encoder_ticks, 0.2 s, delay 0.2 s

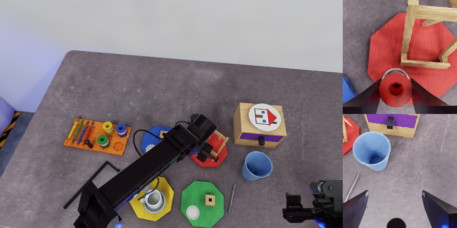R joints -6 64 63 -53 -9 -12, 294 -314 200, 57 8 -82, 14 -99 0, 69. L joints -39 144 133 -55 -3 -8, 458 -52 51, 35 -21 -91, -50 -86 0, 35. Camera 152 -4 782, 51 7 -86, 12 -99 -1
1976,2780,2764,1448,1949,1911,69,1602,3691,3559,1422,2011,1955,35

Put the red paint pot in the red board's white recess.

1976,2780,2764,1448,1949,1911,70,1604,3689,3537,1442,2011,1956,25
